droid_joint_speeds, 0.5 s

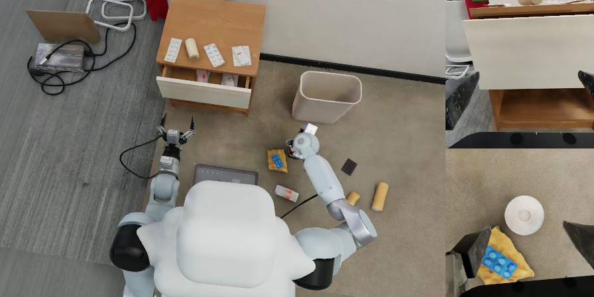R joints -42 54 -9 79 96 -37 56, 496 -310 102, 27 -10 -96, -36 -93 0, 80. L joints 90 -87 -31 -115 -1 1 1, 487 214 385, 100 -3 -8, -3 -100 -3, 101. Camera -5 9 1549, 30 2 -95, 10 -100 1

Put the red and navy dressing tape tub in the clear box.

[0.19, 0.08, -0.30, -0.42, -0.07, 0.15, -0.32, 0.30, 0.00, 0.00, 0.00, 0.00, 0.00, 0.00, 0.00, 0.00]
